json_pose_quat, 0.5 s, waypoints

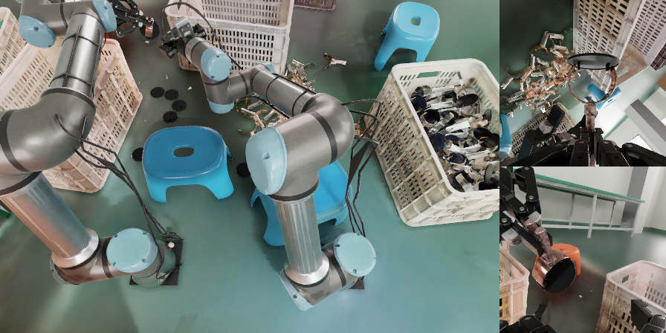R 664 242 391, 79 55 -29, 60 -79 14, 87. L 644 311 452, 23 -86 -45, 81 -9 59, 9. Camera -177 -20 1017, 48 1 -88, 2 -100 0
{"right": {"position": [0.664, 0.242, 0.391], "rotation": [0.138, -0.747, -0.294, -0.581], "gripper": 0.087}, "left": {"position": [0.644, 0.311, 0.452], "rotation": [0.503, 0.721, 0.452, -0.154], "gripper": 0.009}}

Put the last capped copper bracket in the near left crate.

{"right": {"position": [0.664, 0.242, 0.392], "rotation": [0.138, -0.747, -0.294, -0.580], "gripper": 0.088}, "left": {"position": [0.592, 0.538, 0.356], "rotation": [0.326, 0.887, 0.311, 0.103], "gripper": 0.000}}
